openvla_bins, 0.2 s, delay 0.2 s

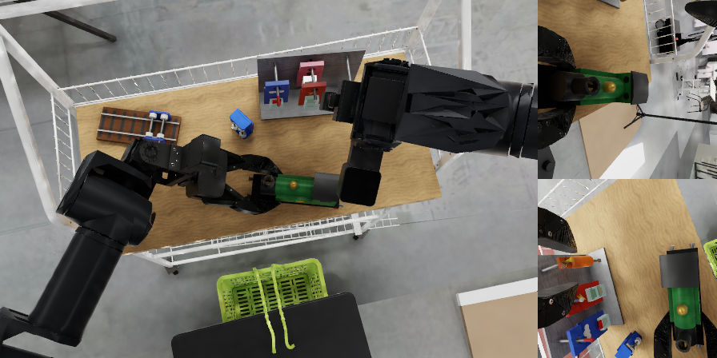R 127 -118 823, -3 -13 99, -99 -16 -5, 40. L 17 19 917, 86 19 47, -9 97 -23, 48. Camera 979, 0 -23 -97

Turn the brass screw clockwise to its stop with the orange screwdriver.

130 126 132 133 130 118 105 128 128 128 128 128 128 15
